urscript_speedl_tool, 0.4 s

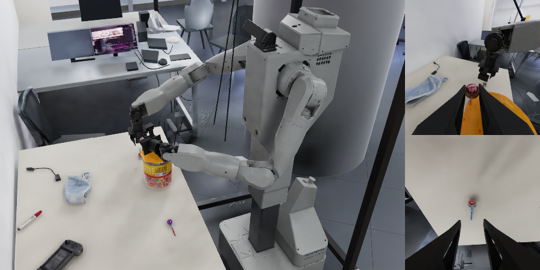R -344 1299 1825, -2 100 7, -98 0 -21, 42. L -287 1132 1612, -62 22 75, 77 -1 64, 25. Camera 1397, 0 56 83, 100 0 0

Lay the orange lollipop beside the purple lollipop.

speedl(in_tool([0.001, -0.002, 0.002, 0.01, -0.01, -0.01]), a=5) # right
rq_move(131) # right
speedl(in_tool([0.075, 0.000, -0.016, 0.01, -0.02, -0.01]), a=5) # left
rq_move(190) # left
